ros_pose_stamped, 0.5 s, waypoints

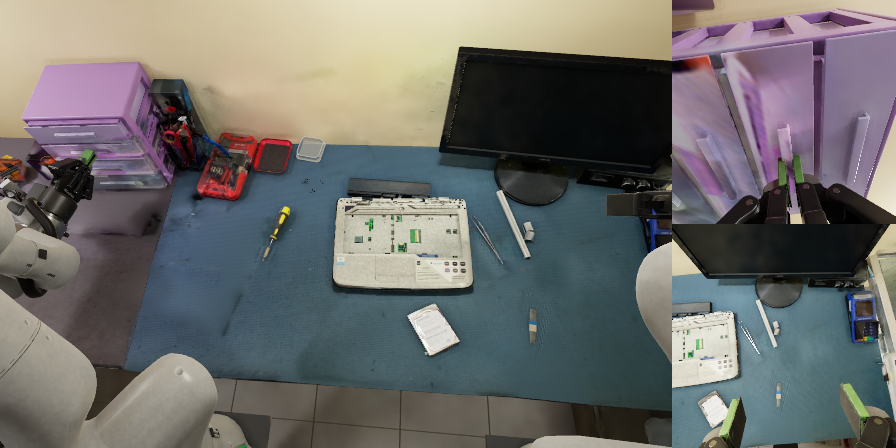R 349 -361 412, 50 -1 -87, 3 -100 2, 88. L 581 679 167, 98 -22 0, 0 0 100, 7. Camera -3 -5 983, 47 10 -88, 9 -99 -7
right_pose: {position: {x: 0.3494, y: -0.3610, z: 0.4119}, orientation: {x: 0.966, y: 0.017, z: 0.256, w: 0.008}}
right_gripper: {position: 0.0876}
left_pose: {position: {x: 0.5812, y: 0.6785, z: 0.1666}, orientation: {x: 0.551, y: 0.441, z: 0.443, w: 0.553}}
left_gripper: {position: 0.0073}

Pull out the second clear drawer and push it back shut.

left_pose: {position: {x: 0.5811, y: 0.6796, z: 0.1667}, orientation: {x: 0.549, y: 0.442, z: 0.443, w: 0.554}}
left_gripper: {position: 0.0293}
